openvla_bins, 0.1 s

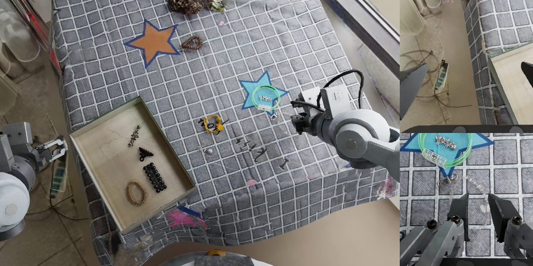R 250 -43 988, -15 -16 98, 96 -28 10, 23. L -366 16 879, -13 -34 93, 98 -19 7, 98. Camera 966, 0 -34 -94

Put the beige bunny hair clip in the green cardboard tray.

135 123 129 129 135 146 87 128 128 128 128 128 128 254
